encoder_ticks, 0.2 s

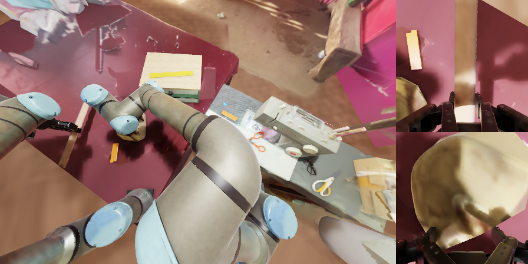R joints 136 -46 70 -114 -90 158, 418 336 43, 0 0 -100, 93 -36 0, 87. L joints 114 -85 115 -120 -90 29, 375 617 126, 0 0 -100, 7 100 0, 34. Camera 180 -2 680, 30 -3 -95, -3 -100 2
3600,1529,2846,747,1025,3849,87,3350,1080,3359,680,1020,2381,34

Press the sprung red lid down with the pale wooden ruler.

3607,1531,2842,749,1025,3876,87,3350,1080,3359,680,1020,2381,0
